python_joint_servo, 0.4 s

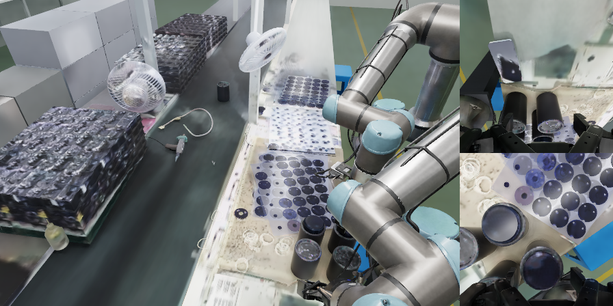R joints 151 -71 97 -116 -90 -84, 170 274 131, 0 0 -100, -57 -82 0, 77. L joints 130 -96 122 -94 -119 133, 236 507 161, 7 -59 -81, 100 6 4, 88. Camera 369 888 812, 19 -77 -61, -97 -24 0
right.servo_j([2.638, -1.246, 1.697, -2.021, -1.571, -1.466])
right.gripper.move(0.077)
left.servo_j([2.268, -1.679, 2.136, -1.640, -2.083, 2.327])
left.gripper.move(0.088)

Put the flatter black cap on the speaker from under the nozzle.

right.servo_j([2.637, -1.270, 1.661, -1.965, -1.571, -1.465])
